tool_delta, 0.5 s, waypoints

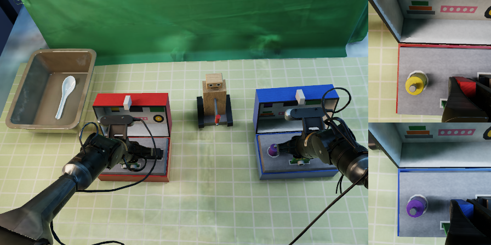R 237 768 346, -1 92 38, 100 1 2, 18. L -212 771 349, 2 92 38, 100 0 -5, 18. Camera 851, -7 87 49, 100 8 0

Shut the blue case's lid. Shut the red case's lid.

R500500464500500500512 L500500465500500500512
